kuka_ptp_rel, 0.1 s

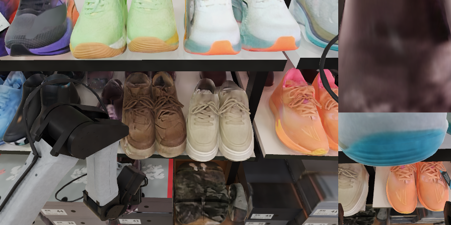R joints -18 51 65 -49 -15 -9, 274 -352 301, 83 1 -56, 0 -100 -1, 98. L joints -37 148 43 47 -28 -35, 330 158 -187, 66 9 -75, 11 -99 -2, 63. Camera -75 -16 546, 73 4 -68, 3 -100 -2

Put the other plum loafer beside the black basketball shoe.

L: PTP_REL {A1 -0.35, A2 -0.45, A3 -0.58, A4 0.30, A5 -0.31, A6 -0.45}
L: GRIP(22.7)
